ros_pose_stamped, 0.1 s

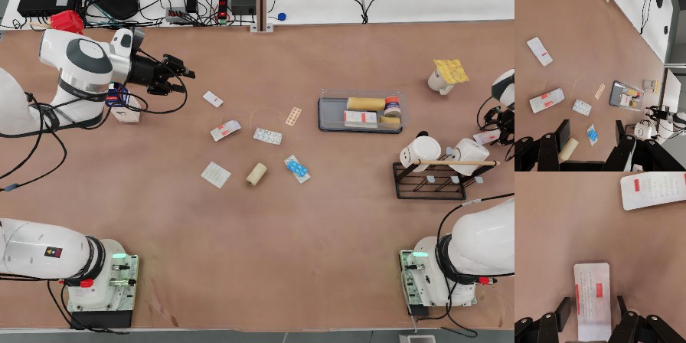R 440 -821 12, 0 0 -100, -94 -34 0, 62. L 485 236 289, 20 -74 -64, 18 -61 77, 62. Camera -85 18 1038, 36 1 -93, 0 -100 -2
right_pose: {position: {x: 0.4403, y: -0.8211, z: 0.0124}, orientation: {x: -0.818, y: 0.576, z: 0.002, w: 0.002}}
right_gripper: {position: 0.0618}
left_pose: {position: {x: 0.4846, y: 0.2355, z: 0.2893}, orientation: {x: 0.897, y: 0.125, z: 0.055, w: 0.421}}
left_gripper: {position: 0.0625}

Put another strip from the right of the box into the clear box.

right_pose: {position: {x: 0.4406, y: -0.8211, z: 0.0125}, orientation: {x: -0.818, y: 0.576, z: 0.002, w: 0.002}}
right_gripper: {position: 0.0576}
left_pose: {position: {x: 0.4845, y: 0.2357, z: 0.2893}, orientation: {x: 0.897, y: 0.125, z: 0.054, w: 0.421}}
left_gripper: {position: 0.0621}
